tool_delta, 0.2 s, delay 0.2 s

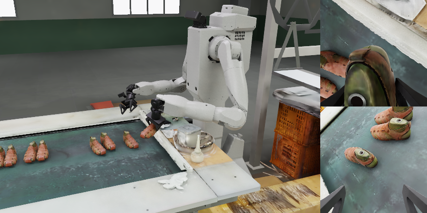R -236 758 1971, -13 50 -86, -82 43 38, 74. L -37 753 1690, -13 92 38, 76 34 -56, 54. Camera 865, 0 34 94, 100 0 0

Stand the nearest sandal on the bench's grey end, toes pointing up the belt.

R516510512517486498499 L428554436478501518460
